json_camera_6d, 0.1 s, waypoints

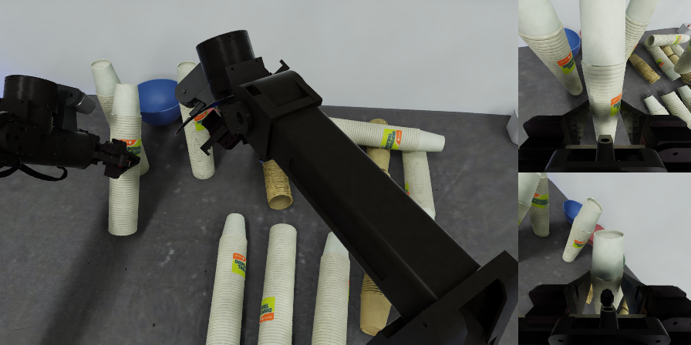R -25 -107 596, -6 -21 97, 71 -69 -11, 47. L -243 -27 649, 44 7 90, 87 24 -44, 49. Camera 607, 0 -68 -73
{"right": {"position": [-0.025, -0.107, 0.596], "rotation": [-0.697, -0.690, -0.194, 0.715, -0.691, -0.109], "gripper": 0.047}, "left": {"position": [-0.243, -0.027, 0.649], "rotation": [0.241, -0.969, -0.047, 0.867, 0.237, -0.438], "gripper": 0.049}}

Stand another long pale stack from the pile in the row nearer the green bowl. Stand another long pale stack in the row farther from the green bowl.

{"right": {"position": [-0.057, -0.111, 0.590], "rotation": [-0.591, -0.748, -0.302, 0.799, -0.594, -0.092], "gripper": 0.037}, "left": {"position": [-0.252, -0.049, 0.647], "rotation": [0.243, -0.942, -0.232, 0.847, 0.322, -0.422], "gripper": 0.038}}
